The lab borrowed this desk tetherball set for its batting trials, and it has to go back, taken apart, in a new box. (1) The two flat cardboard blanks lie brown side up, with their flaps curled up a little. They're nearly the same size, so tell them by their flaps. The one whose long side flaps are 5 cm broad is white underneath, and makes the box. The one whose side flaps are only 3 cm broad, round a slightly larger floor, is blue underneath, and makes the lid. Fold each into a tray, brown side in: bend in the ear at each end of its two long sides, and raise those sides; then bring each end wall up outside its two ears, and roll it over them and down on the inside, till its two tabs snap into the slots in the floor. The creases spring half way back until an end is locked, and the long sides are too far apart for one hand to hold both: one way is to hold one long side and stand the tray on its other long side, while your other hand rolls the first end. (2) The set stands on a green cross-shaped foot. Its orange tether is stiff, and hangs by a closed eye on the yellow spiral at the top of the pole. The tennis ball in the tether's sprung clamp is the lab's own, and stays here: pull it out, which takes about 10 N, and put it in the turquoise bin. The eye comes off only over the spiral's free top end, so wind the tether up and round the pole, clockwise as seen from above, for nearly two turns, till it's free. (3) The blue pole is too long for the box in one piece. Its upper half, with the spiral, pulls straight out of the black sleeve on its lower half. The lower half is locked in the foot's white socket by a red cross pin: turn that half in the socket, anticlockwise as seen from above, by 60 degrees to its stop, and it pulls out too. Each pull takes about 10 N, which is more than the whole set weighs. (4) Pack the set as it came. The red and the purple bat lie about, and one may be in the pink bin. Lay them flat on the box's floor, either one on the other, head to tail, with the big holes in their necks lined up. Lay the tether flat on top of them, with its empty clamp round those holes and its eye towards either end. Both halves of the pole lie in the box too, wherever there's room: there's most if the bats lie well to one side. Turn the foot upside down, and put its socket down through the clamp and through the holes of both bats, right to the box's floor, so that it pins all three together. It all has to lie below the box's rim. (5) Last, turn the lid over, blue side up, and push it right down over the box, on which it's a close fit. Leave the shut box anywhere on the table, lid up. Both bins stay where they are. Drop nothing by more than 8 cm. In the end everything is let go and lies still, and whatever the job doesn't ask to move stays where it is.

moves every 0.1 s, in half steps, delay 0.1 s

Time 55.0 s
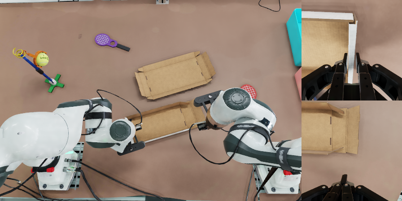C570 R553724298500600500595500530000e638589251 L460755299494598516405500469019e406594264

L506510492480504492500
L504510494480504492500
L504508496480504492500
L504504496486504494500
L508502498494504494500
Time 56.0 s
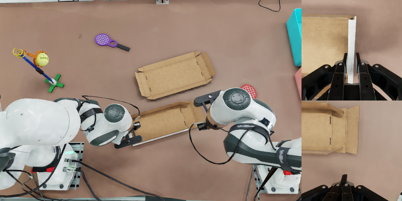C570 R553724298500600500595500530000e638589251 L460756298500600500405500470020e406594271

L502504498
L500504502
L498504504
L498504504
L498504502
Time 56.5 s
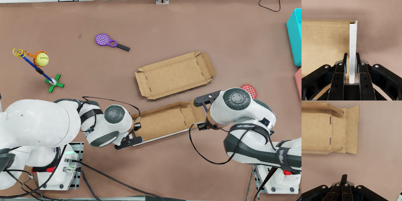C570 R553724298500600500595500530000e638589251 L461756298501600500404501471020e406594271

L498504502
L498504500
L498504500
hold
hold
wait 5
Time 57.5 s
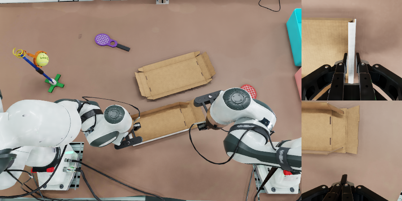C570 R553724298500600500595500530000e637589251 L460757298501600500404501471020e406594271

hold
R492528500 L502498500500498500480
R482556498 L502498500500498500480
R476584496498502498500 L502498500500498500483
R482580492 L502498500500498500491
R482588492496504498500 L502498500500498500491e504502484
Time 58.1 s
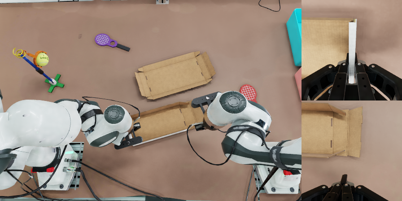C570 R551730298499600502596500530000e632588256 L460757298501600500404501471009e406594271

R480588496 L502498500500498500491e504502482
R478578496
R482576496
R486574498494502500500
R486552508494502500500 L498502506
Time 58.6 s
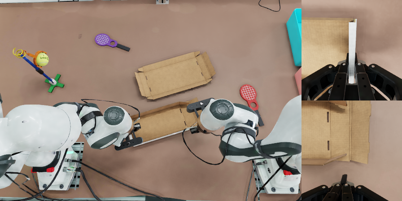C570 R548745298500600502596499529000e619589273 L461756297501600501405501470009e406595269

R486532518494502500500 L500500504
R479514538
R475502556 Le504502488
R465498554 Le506502486
R461498547
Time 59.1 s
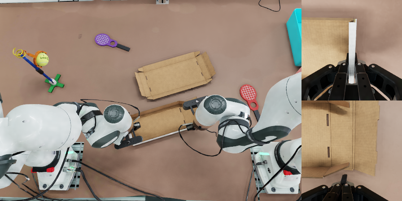C570 R545750303499600500596501528000e612592285 L461756298501600500405501470009e407595269

R453500535 L500502496
R448500527
R460502515
R476502506
R498476500
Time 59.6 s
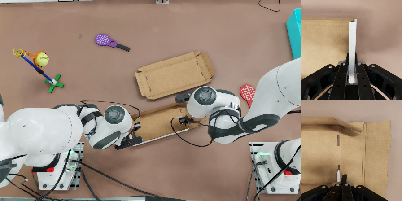C570 R537750310499600500596501528000e610595291 L461757298500600501405501470009e407595267

R516446500
R518436528
R517428556
R517440560
R511458568
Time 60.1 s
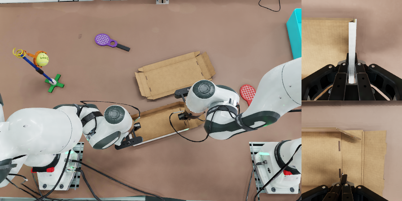C570 R536745315499600500596501527000e611594290 L461757298501600501405501470009e407595267

R503474570
R499484580
R493490586
R487498590
R485504590496496498500
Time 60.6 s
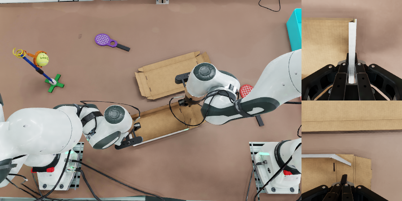C570 R536741331499600502597500526000e613594292 L461757298501600501405501470009e407595267

R483524582496496498500
R485542572496494498500
R489554540494494498500
R492558514494494498500
R492540486496494500500
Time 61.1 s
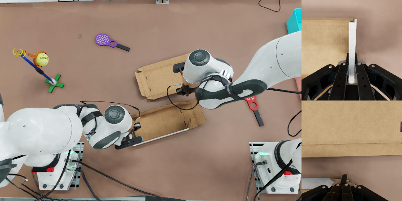C570 R535747345500600501597500525000e610599302 L461757298501600501405501470009e407595267

R494518470
R497500452
R501488440 Le504502490
R495484430 Le504502490
R491480428
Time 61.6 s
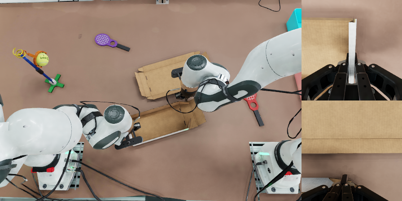C570 R534753340500600498596500527000e607602306 L461756298501600500405501470009e407595267

R485476434
R481474438 L500502504
R487474456 L500502508
R496476470 L500502506
R514448484 L502502504
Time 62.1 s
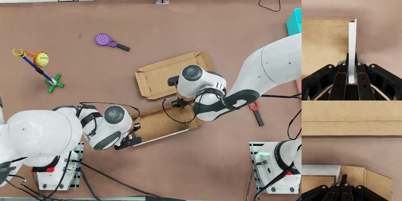C570 R530753331500600498596500527000e605602303 L460757298500600500405501470009e407595266

R528420494 L504500502
R548416493502500504500 L504500502
R570422489500500508500
R586436485498498510500
R594448485498498512500
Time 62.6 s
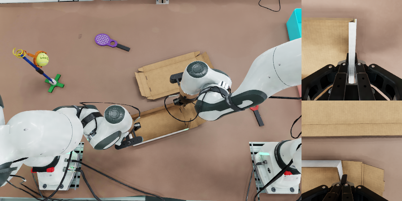C570 R532746332497600498596503527000e609597298 L461757298501600501405501470009e408595266

R588462485500498512500
R582470485502498512500
R576476485502498512500
R574478485500498512500
R572478489502498512500
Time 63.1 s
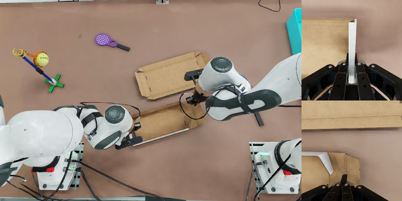C570 R545742331490599495596511526000e617592288 L461757298501600501405501470009e408595266

R572478491502498512500
R574478493502498512500
R576478493502498512500
R572478495504500512500
R554478493504500508500
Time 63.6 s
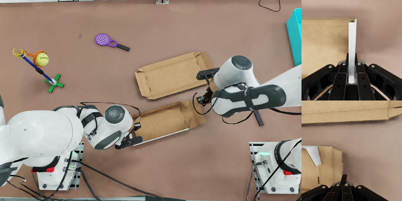C570 R555742330482598492595519526000e620590281 L461757298501600501405501470009e408595266

R544478491504498508500
R536478487504498508500
R532480486502498508500
R532480484502498508500
R530480484502498508500
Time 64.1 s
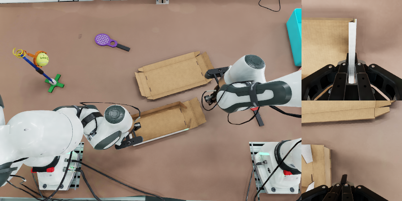C570 R562741331479598493594522526000e622589278 L461757298501600501405501470009e408595266

R528480482500498508500
R526478480500498508500
R520478480500498508500
R514478480502498506500
R510480480502498506500
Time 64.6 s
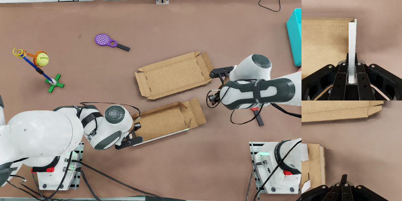C570 R566741331477597492594524526000e624588276 L461757298501600501405501470009e408595266

R506480480502498506500
R506480482502498506500
R506480482
R506480486
R504482494
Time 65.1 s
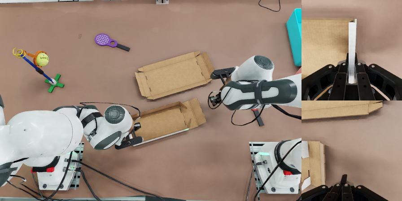C570 R566741329476597492593525527000e625588274 L461757298501600500405501470009e408595266

R502486500
R500492502
R498498502
R498502502
R496506502
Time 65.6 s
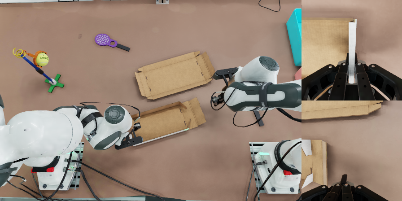C570 R567738329475597494593526527000e627588269 L461757298500600500405501470009e408595266

R496506502
R496506502
R496506502
R496506502
R496506502
R496506502
R496504502
R496504504
R496502504
R496500504
R498500504
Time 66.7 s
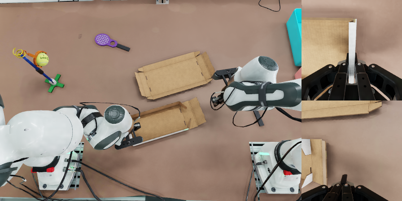C570 R567739328475597493593526527000e626588270 L461757298500600500405501470009e408595266

hold
hold
hold
hold
R500516504498500506536
R498530504496498514536
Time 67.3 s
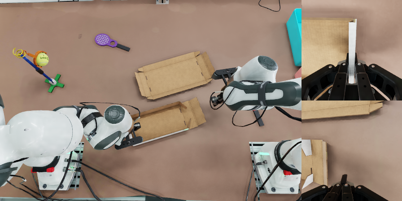C570 R566739329474596493593527527000e626588272 L461757298500600500405501470009e408595266

R496546504494498520535
R494556504492498522522
R484570502496498504509
R476578502502500486500
R458570493504500476500
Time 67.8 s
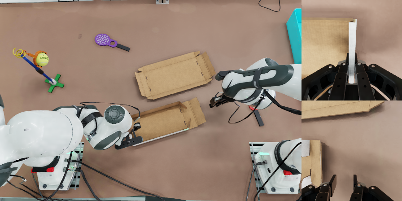C570 R567746330466593490589536527036e622589281 L461757298500600500405501470009e408595266

R442558481506500474500
R428534475500500490500
R420512473498500508500
R418498477494500520500
R420490483494500524500
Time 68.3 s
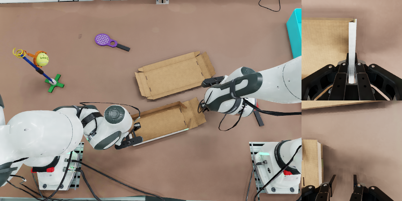C570 R557755326473596491592529528036e612594292 L461757298501600501405501470009e408595266

R422490487494500524500
R420490483492500524500
R426490481492500518500
R430488479494500512500
R424486475494500508500
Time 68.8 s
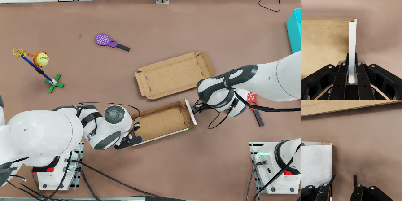C570 R546754325462592490588539527036e610596295 L460757298500600501405501470009e408595266

R424484471494500506500
R442488475494502504500
R462490481
R478488488494500514500
R488482492490500528500
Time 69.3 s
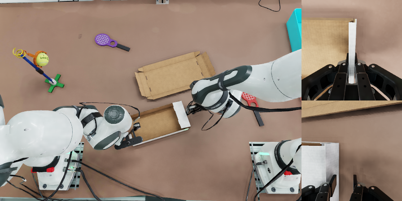C570 R538753322459591489587542526036e608597296 L460757298500600501405501470009e408595266

R490478492485500540500
R494470502485500546500
R498468506485500548500
R502466502487500548500
R502470496492500534500
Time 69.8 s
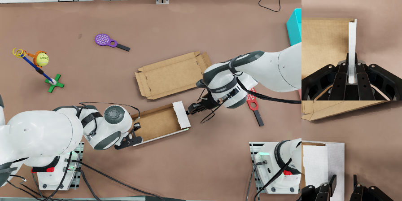C570 R537752322440578482574563522036e612597300 L461757298501600501405501470009e408595266

R502478492494500520500
R480486482494500518500
R458492473494498522500
R450496471494498518500
R450502475494500512500
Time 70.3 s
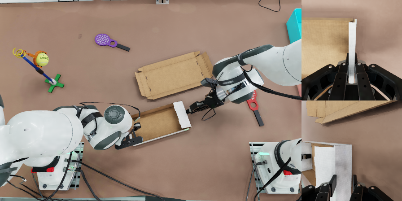C570 R536750322429568480565573520036e614598302 L461757298501600501405501470009e408595266

R456504481496500508500
R458504479
R456506475
R452506473 L504498500
R452508473496496500500 L504498500
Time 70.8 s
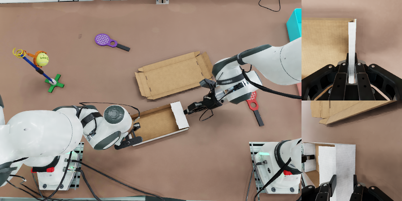C570 R533749322427565480563576519036e614598304 L460757298500600500405500470009e408595266

R454508473498496496500 L506498500
R454510473498496488500 L506498500
R456512471500498482500 L508498502
R500500500500500500500 L508498502
R500500500500500500500 L508498502
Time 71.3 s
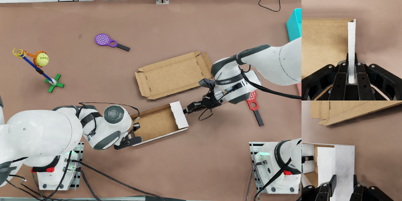C570 R533750323428567482564574521036e613598303 L460757298500600500405500470009e407595266

R508496500 L508498502
R508494498 L508498502
R506494494 L506500502
R502494490
R500492488
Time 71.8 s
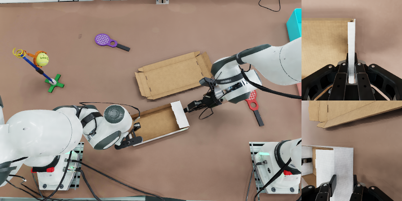C570 R534750324429568483565573520036e613598303 L461756298501600500405501470009e407595266

R500492488
R504486482492492508500
R506478478486488512500
R508480480488488510500
R510486486490494506500
R500492482494496502500 L494504500
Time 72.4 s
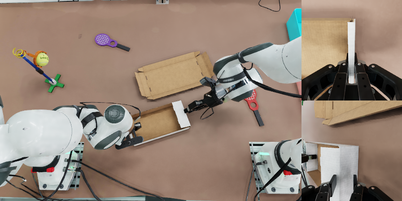C570 R533748323426563478560577520036e614598304 L462756298501600500405501470009e407595266

R490496476494496498500 L492504500
R482502474 L492504500
R474506472 L492504500
R472510474 L492504500
R470512478 L492504500
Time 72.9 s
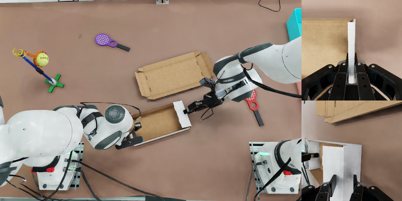C570 R532748321425562476559578521036e614599304 L462756298501600500405501470009e407595266

R470514482 L492504502
R472514486 L492502500
R478514490498504492500 L494502500
R484512494500504488500 L494502500
R486510494504502482500
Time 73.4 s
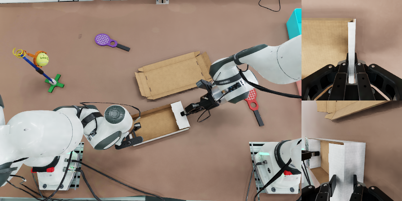C570 R529749319426562475559578520036e612600305 L461757298501600500405501470009e408595266

R488510494504502478500
R486508494506504470500
R488504494508504466500
R488500494511502462500
R490496494513500462500
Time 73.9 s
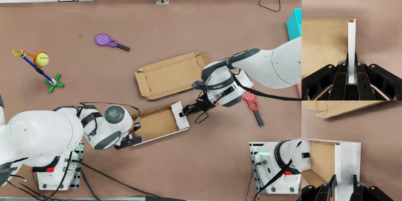C570 R528752319435573478569568522036e609600303 L460757298500600501405501470009e408595266

R490492496513500462500
R490490496513500462500
R490488496510500468500
R490488498510502474500
R492486498510502480500
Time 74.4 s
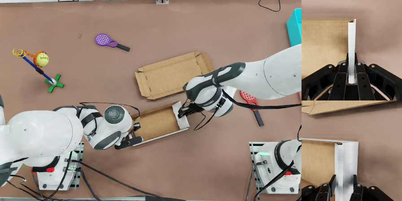C570 R527753318454587483583549527036e605599299 L460757298500600501405500470009e408595266

R492486498508502482500
R492486498508502482500
R492486498508502482500
R492484498510502482500
R494484496510502484500
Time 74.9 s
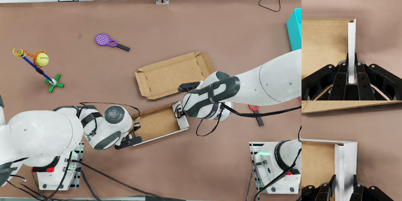C570 R527754318466593486588537528036e602599296 L460757298500600501405501470009e408595266

R494482496510502484500
R494482496510500484500
R494482496510502484500
R494480494508502484500
R494478494508502484500
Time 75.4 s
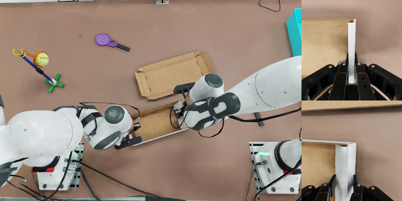C570 R527755319477597490592525530036e599600292 L460757298500600501405501470009e408595266

R492478494508502484500
R492478496508502484500
R492478496506502484500
R490480496508502478500
R490482498510502474500
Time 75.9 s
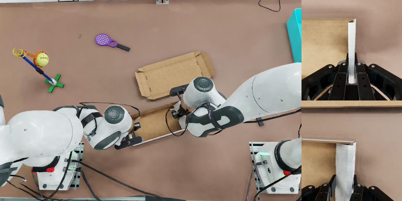C570 R527756318488599494594513532036e596600287 L461757298501600501405501470009e408595266

R488484498508502480500
R486488498506502490500
R486490500506502496500
R486492502
R486492502
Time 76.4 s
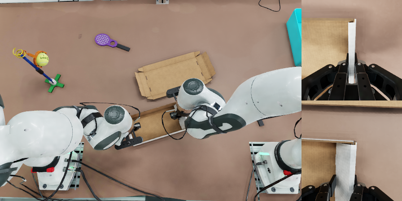C570 R528754317498600497595503532036e595599284 L461757298501600501405501470009e408595266

R486492502
R486492502
R486494502
R488494502
R490496502
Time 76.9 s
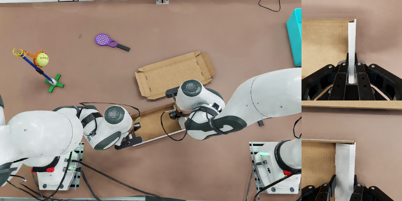C570 R527754318499600499595501531036e595599284 L461757298501600501405501470009e408595266

R492498500
R492498500
R492498500
R494498500
R502496502500500502484
R510496506500500502484
R518494508500500502484
